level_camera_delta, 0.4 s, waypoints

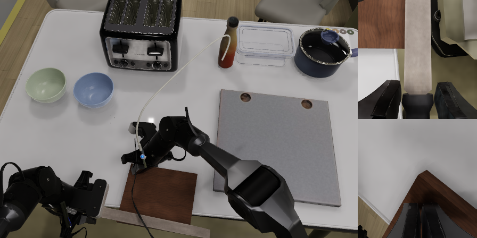R -116 830 301, -51 84 -19, 79 54 29, 0. L -211 770 172, 29 96 -3, -18 2 -98, 29. Camera 866, 0 87 49, 100 0 0

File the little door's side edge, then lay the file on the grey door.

R505525485493499496500 L497518502503499503471
